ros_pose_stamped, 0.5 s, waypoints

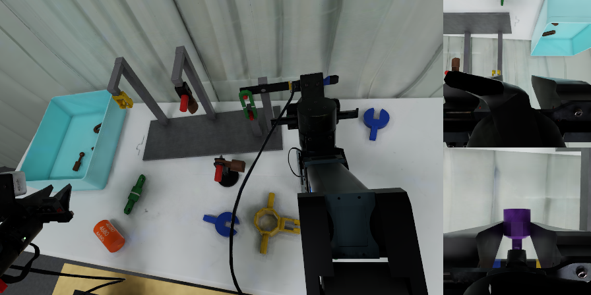R 596 -160 149, 91 13 -38, -14 99 0, 32. L 289 321 245, 88 13 -46, -15 99 0, 44. Camera 165 -189 705, 45 32 -84, 20 -95 -26
right_pose: {position: {x: 0.5959, y: -0.1596, z: 0.1486}, orientation: {x: -0.059, y: 0.829, z: 0.041, w: 0.555}}
right_gripper: {position: 0.0319}
left_pose: {position: {x: 0.2893, y: 0.3213, z: 0.2447}, orientation: {x: -0.063, y: 0.853, z: 0.039, w: 0.516}}
left_gripper: {position: 0.0442}

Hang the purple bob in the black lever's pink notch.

right_pose: {position: {x: 0.5956, y: -0.1581, z: 0.1476}, orientation: {x: -0.063, y: 0.829, z: 0.044, w: 0.555}}
right_gripper: {position: 0.0452}
left_pose: {position: {x: 0.2894, y: 0.3211, z: 0.2446}, orientation: {x: -0.063, y: 0.853, z: 0.039, w: 0.516}}
left_gripper: {position: 0.0455}
